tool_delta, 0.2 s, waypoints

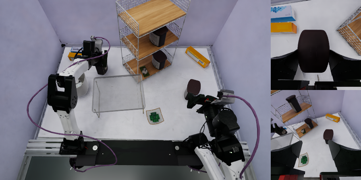R 283 653 337, -2 9 100, 96 27 -1, 91. L -240 818 674, 15 68 72, 98 -1 -20, 77. Camera 940, -1 87 49, 100 2 0

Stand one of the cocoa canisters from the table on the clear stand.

R500500500500500500500 L545523437505510496459
